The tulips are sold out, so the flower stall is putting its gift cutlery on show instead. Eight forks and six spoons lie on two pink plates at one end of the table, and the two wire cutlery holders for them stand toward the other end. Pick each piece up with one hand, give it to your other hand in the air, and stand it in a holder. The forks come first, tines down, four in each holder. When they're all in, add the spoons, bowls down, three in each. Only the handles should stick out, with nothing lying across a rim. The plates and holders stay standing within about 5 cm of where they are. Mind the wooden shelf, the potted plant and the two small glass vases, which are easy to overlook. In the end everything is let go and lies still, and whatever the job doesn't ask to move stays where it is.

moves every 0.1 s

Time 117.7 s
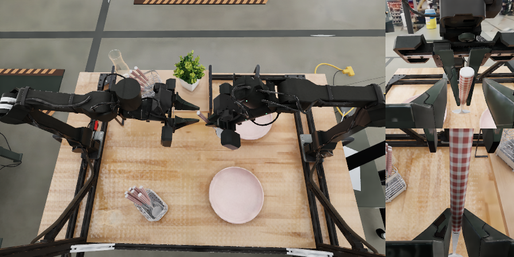C568 R504657317425566501502501600009 L499642319598518497497500400033

L511501500
L505501500
hold
hold
hold
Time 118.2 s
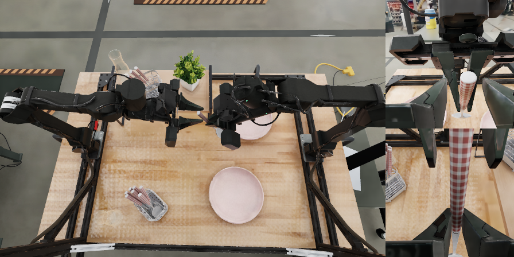C568 R504657317425566501502501600009 L501643319598518497497500400033

L501501499500501500467
L502501498500501500467
L502501500500500500479
L501500500500500500489
L501501500500500500490
L501501499500500500490
hold
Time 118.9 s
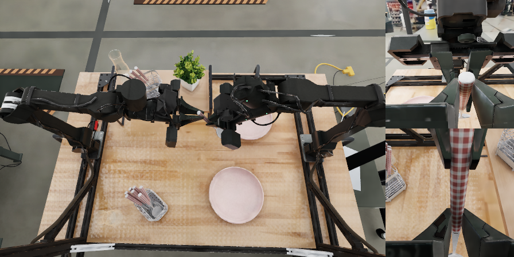C568 R505657317425566501502501600009 L502643318598517497497500400011

hold
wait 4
R500500500500500500525
R500500500500500500525
R500499500500500500520
R502499500
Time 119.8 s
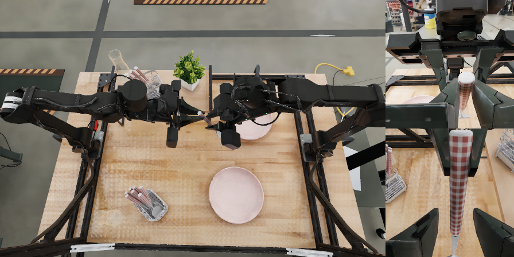C568 R504656317425566501502501600032 L502643318598518497497500400011

R503498500
R504496500
R506494500 L491494502
R507493500 L481489503
R508492500 L467474514500497501490
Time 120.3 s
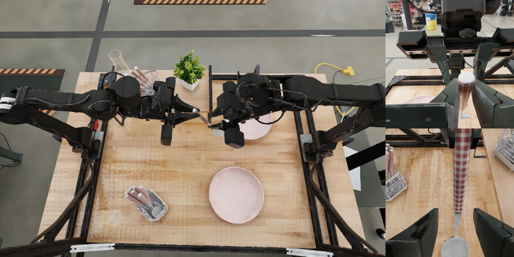C568 R507654317425566501502501600032 L497640320598518498498499400011

R509491500 L457463524500495502490
R511489500 L451454533499492502490
R513488500 L450453535498490501490
R514488500 L448455535497487500490
R514488500 L445456534497486500490
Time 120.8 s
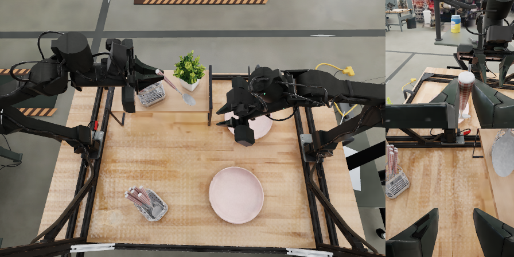C568 R513649317425566501502501600032 L473617337597519514515496401011

R514488500 L442461533498482500490
R513489501 L439464533499480500490
R512490500 L442473532501478501490
R511492500 L445480530502478504490
R509494500 L468498523500484508490
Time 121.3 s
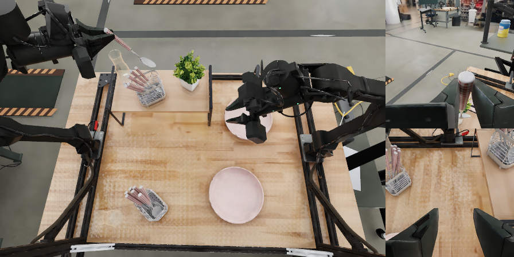C568 R518644317425566502503501600032 L445601354586521547548498412011

R508495500 L487511520497490511490
R507496500 L511533518492496515490
R505496500 L522549519489498518490
R504497500 L520544513491500514490
R503498500 L513532509494500509490
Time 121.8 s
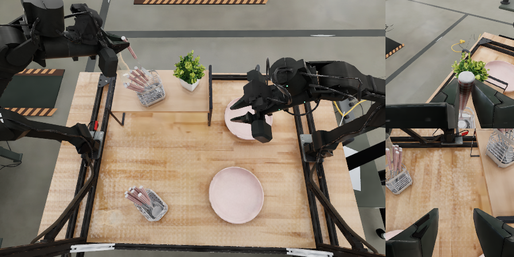C568 R521642317425566502503501600032 L451619362574547547553500415011

R502499500 L505514503497500504490
L502504501
hold
hold
hold
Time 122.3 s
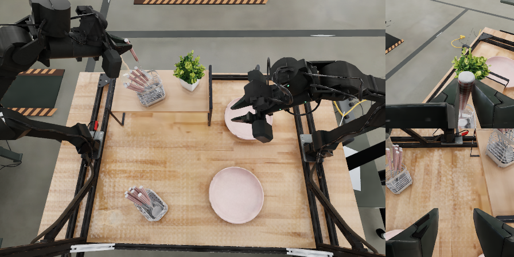C568 R521642317425566502503501600032 L451621362573550546553500415011

hold
L502506502
L504511503
L508524505499500502490
L510532506498500503490
L509537507498500503490
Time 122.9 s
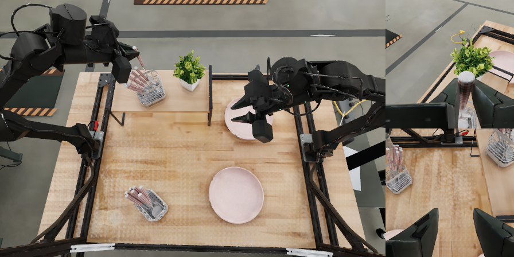C568 R521642317425566502503501600032 L454632364572553545553500415011

L507536505498500502490
L504530503
L503523501499500501490
L501517500
L501514500
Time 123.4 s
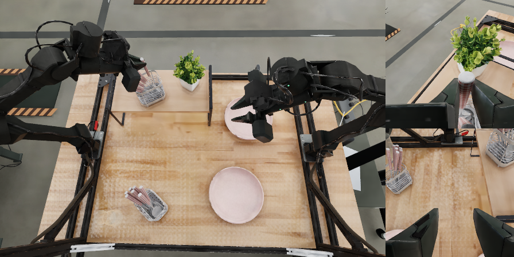C568 R521642317425566502503501600032 L456644365571555544553500415011

L500507500
L500503500
hold
hold
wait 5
L500500500500500501524
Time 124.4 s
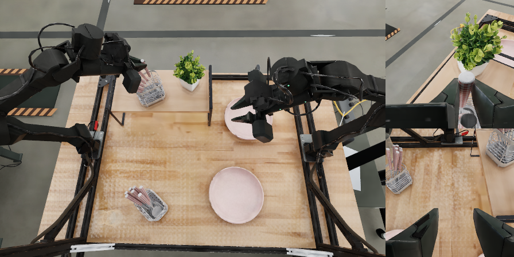C568 R521642317425566502503501600032 L456645365571555544553500415012

L500500500500500501524
L500499500500500500519
hold
hold
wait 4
L497490498
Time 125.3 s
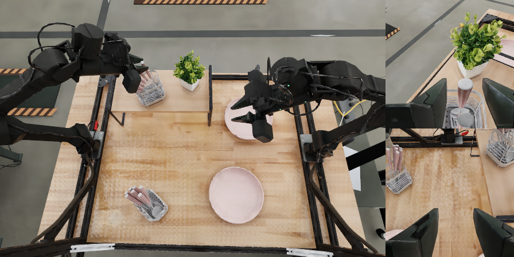C568 R521642317425566502503501600032 L456645365571555544553500415033

L494480495
L483462488
L474450483
L475458484
L482474488
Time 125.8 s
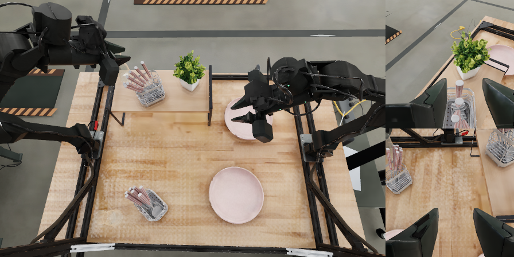C568 R521642317425566502503501600032 L447626359571555544553500415033

L492490495
L498496498
hold
hold
hold
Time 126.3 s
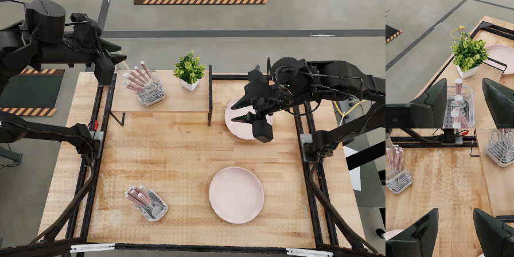C568 R521642317425566502503501600032 L446624358571555544553500415033

hold
hold
hold
hold
hold
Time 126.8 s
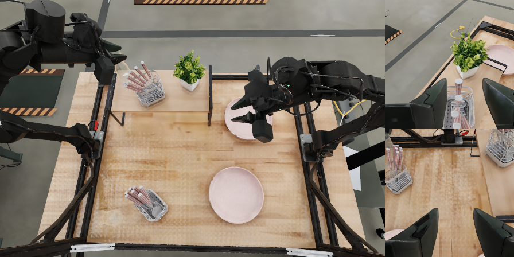C568 R521642317425566502503501600032 L446624358571555544553500415033

hold
hold
hold
hold
hold
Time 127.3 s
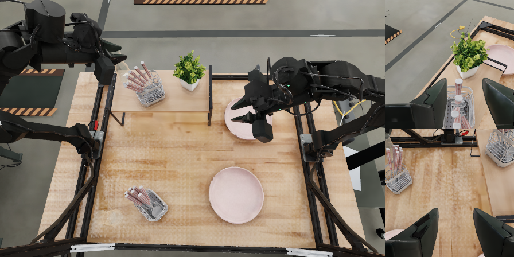C568 R521642317425566502503501600032 L446624358571555544553500415033

done
